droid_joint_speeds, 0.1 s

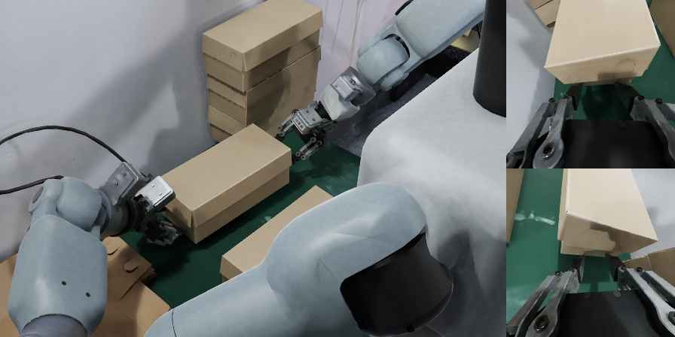R joints -128 -32 53 106 39 10 -5, 470 -182 48, 41 58 -70, 88 -7 46, 40. L joints 11 -36 38 -91 -22 6 50, 490 72 49, 13 -71 -69, -97 6 -25, 59. Camera -171 561 888, 51 -55 -66, -73 -68 0

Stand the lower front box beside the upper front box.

[-0.13, -0.19, 0.11, -0.19, 0.00, 0.15, -0.08, 0.61, 0.22, 0.13, -0.20, -0.13, -0.03, 0.10, -0.09, 0.43]
